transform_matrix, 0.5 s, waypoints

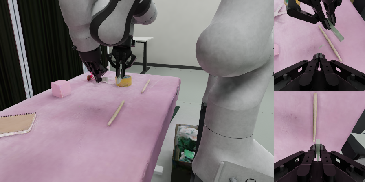R 399 7 183, -7 34 -94, -97 -23 -1, 9. L 455 91 183, 9 -47 -88, -91 32 -26, 2. Camera 65 721 399, 32 -88 -35, -94 -35 1
right matrix: 0.215 -0.974 -0.073 0.399 -0.914 -0.227 0.336 0.007 -0.344 -0.006 -0.939 0.183; gripper: 0.009
left matrix: -0.405 -0.910 0.091 0.455 -0.825 0.320 -0.466 0.091 0.395 -0.264 -0.880 0.183; gripper: 0.002

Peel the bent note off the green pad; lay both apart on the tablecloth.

right matrix: 0.215 -0.974 -0.072 0.402 -0.914 -0.227 0.336 -0.028 -0.343 -0.006 -0.939 0.173; gripper: 0.000
left matrix: -0.404 -0.910 0.092 0.443 -0.826 0.320 -0.465 0.130 0.394 -0.264 -0.881 0.173; gripper: 0.000
